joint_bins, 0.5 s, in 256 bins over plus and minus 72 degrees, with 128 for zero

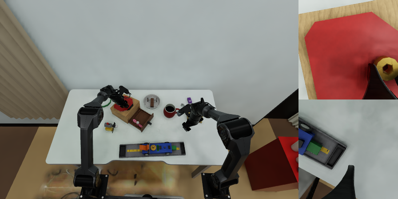R joints 14 105 -58 -5 44 -20, 312 -225 167, 2 -1 -100, 59 -81 2, 74. L joints -2 138 -103 -29 52 57, 493 193 121, 14 -38 -91, -69 -70 19, 26. Camera -110 18 1065, 57 1 -82, 0 -100 -1

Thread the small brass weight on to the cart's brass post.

128 128 128 128 128 128 191 120 112 152 127 120 136 0
